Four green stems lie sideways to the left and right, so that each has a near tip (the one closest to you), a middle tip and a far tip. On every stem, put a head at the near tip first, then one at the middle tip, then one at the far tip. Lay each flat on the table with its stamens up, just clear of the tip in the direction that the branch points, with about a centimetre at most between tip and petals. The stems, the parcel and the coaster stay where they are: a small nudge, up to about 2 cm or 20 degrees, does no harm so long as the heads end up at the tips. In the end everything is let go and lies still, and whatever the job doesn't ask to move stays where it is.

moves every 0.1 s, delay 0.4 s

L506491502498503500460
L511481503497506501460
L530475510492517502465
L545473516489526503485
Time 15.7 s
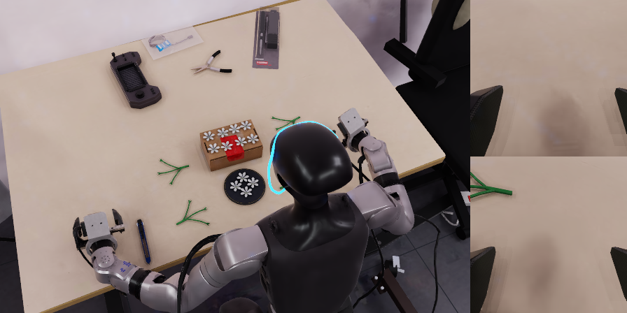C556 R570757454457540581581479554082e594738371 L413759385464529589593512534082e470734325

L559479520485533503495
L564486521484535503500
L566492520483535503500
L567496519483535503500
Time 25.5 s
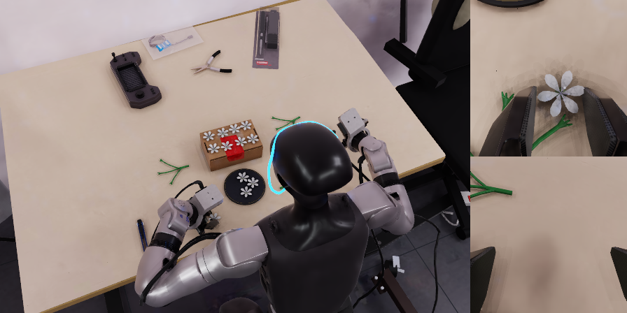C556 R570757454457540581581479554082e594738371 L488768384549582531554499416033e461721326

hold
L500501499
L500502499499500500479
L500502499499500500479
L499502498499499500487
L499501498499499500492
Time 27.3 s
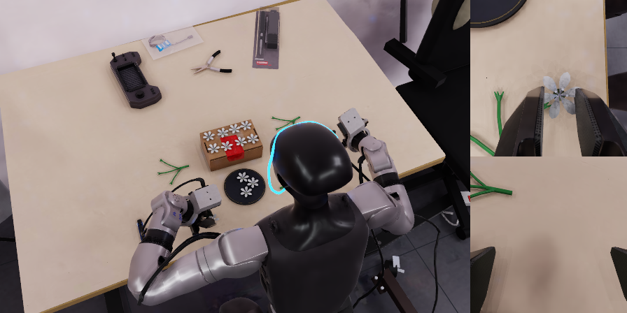C556 R570757454457540581581479554082e594738371 L487759379554582519534499406022e458715325

hold
hold
hold
hold
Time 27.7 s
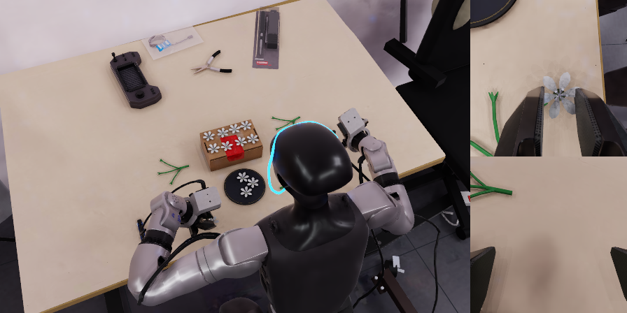C556 R570757454457540581581479554082e594738371 L487760378555582517531499405022e459715325

hold
hold
hold
L503507501
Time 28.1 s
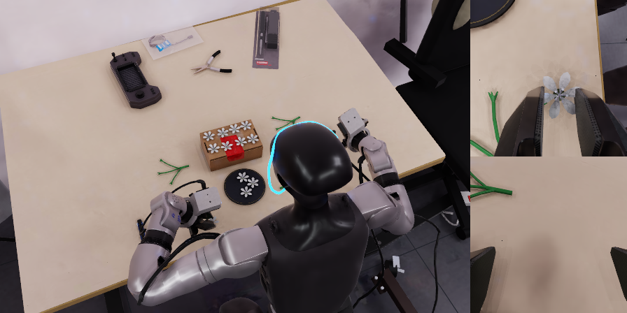C556 R570757454457540581581479554082e594738371 L487760378555582517531499405022e458715325

L507514502
L507519502
L504519502
L502515501
L501511500
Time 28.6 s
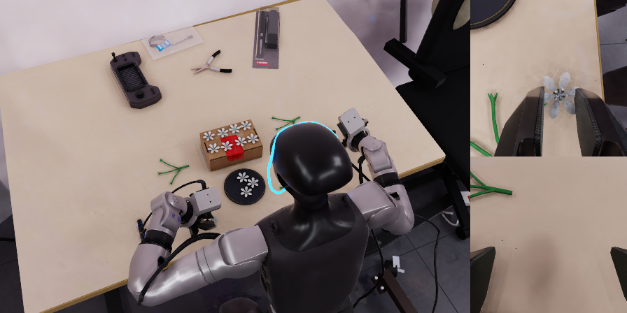C556 R570757454457540581581479554082e594738371 L488760378555582517530499405022e459715325

L500507500
L500504501
L501502500
hold
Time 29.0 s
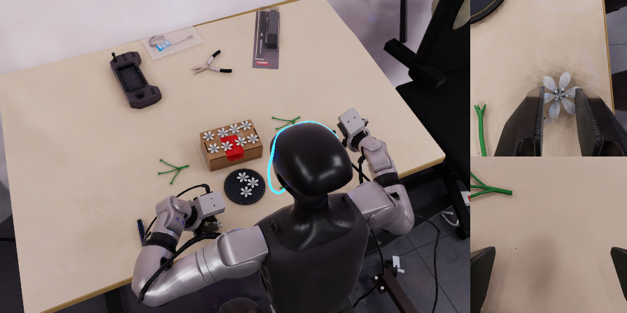C556 R570757454457540581581479554082e594738371 L490766378555582517531499405022e460719326

hold
hold
hold
hold
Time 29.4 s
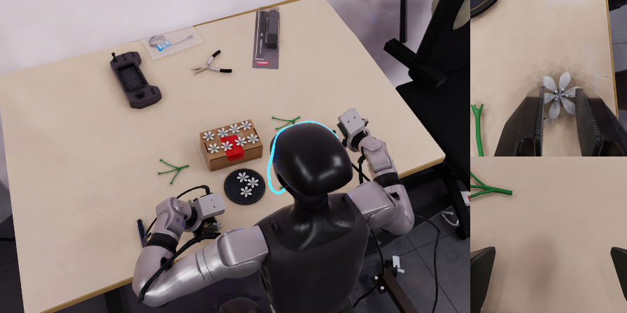C556 R570757454457540581581479554082e594738371 L489767378555582517531499405022e460719326

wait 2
L500500501500500500514
L500501501500500500506
L501491501
L501481502500499500500
L510470516502494496500
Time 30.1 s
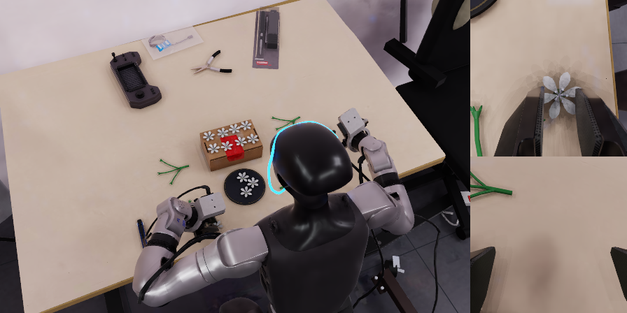C556 R570757454457540581581479554082e594738371 L490767378555582517531499405023e460719326

L519466528503490493500
L529477541504485490500
L533491546503482489500
L531506539501485490500
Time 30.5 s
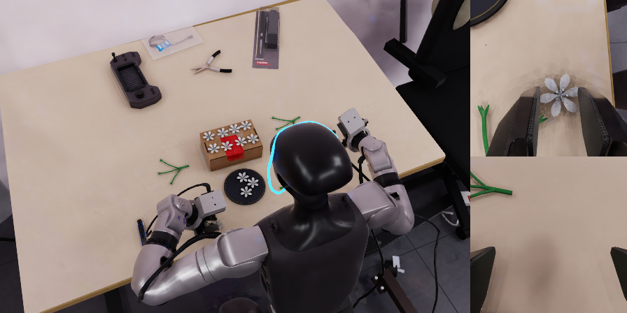C556 R570757454457540581581479554082e594738371 L490764379554582518531500405028e460719328

L523513530499488494500
L512515519499493498500
L508512514499496500500
L502507507
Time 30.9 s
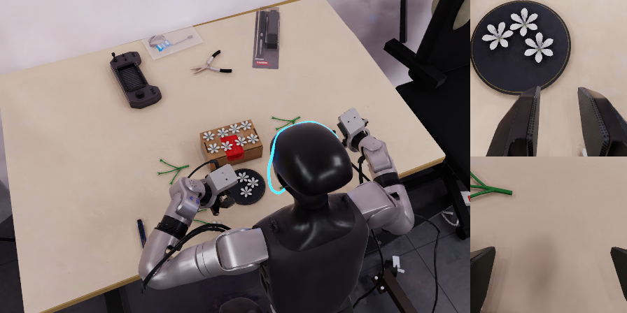C556 R570757454457540581581479554082e594738371 L501755395560573533546502411028e461724337

L502502504
L499501501
hold
hold
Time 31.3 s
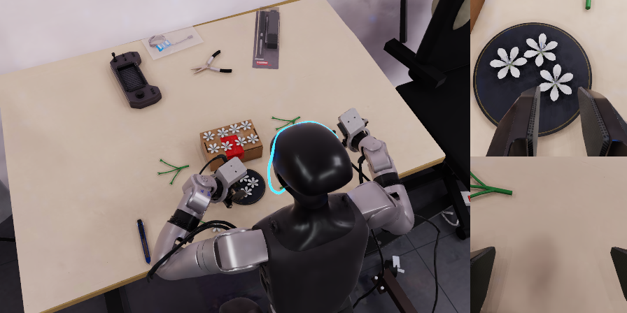C556 R570757454457540581581479554082e594738371 L506760401560571537553498415028e465730343

hold
L503505503501500500506
L506510504501500500506
L506513504
L504513502
L502511500
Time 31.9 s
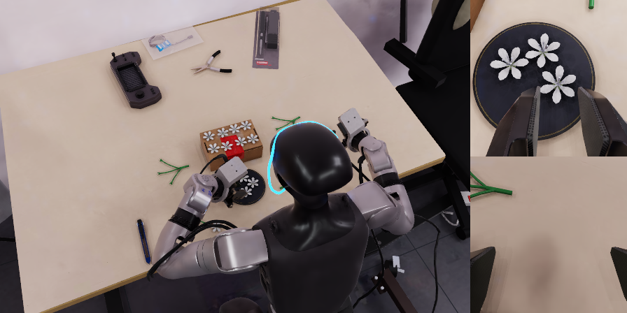C556 R570757454457540581581479554082e594738371 L506760402560571537554498416028e466730344

L502509499
L501505499
L501503499
hold
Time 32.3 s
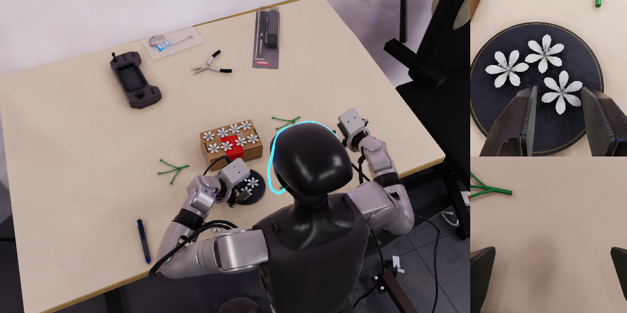C556 R570757454457540581581479554082e594738371 L508764403560571537554499416033e467732344

hold
hold
hold
hold
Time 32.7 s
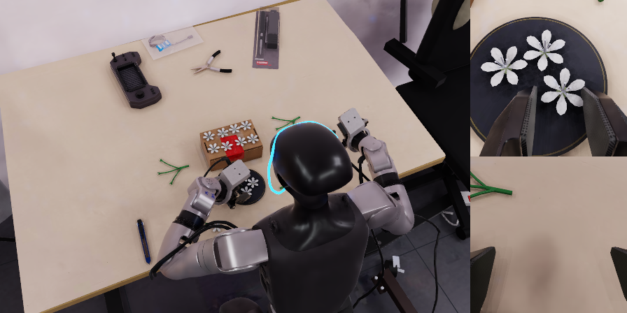C556 R570757454457540581581479554082e594738371 L508766403559571538554499416033e468732344

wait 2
L501500500500500500480
L501500500500500500480
L500500500500500500488
L500500500500500500491
